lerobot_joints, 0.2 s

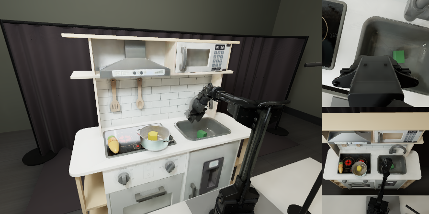R joints -19 0 7 11 66 -32, 332 -85 129, 35 8 -93, 17 -98 -2, 31. Camera -194 329 443, 84 -39 -37, -41 -91 3
{"j1.pos": -18.8, "j2.pos": -0.2, "j3.pos": 7.0, "j4.pos": 10.7, "j5.pos": 66.0, "j6.pos": -31.6, "grip.pos": 60}

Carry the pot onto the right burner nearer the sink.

{"j1.pos": -13.6, "j2.pos": -2.0, "j3.pos": 6.8, "j4.pos": 7.8, "j5.pos": 68.5, "j6.pos": -26.8, "grip.pos": 60}
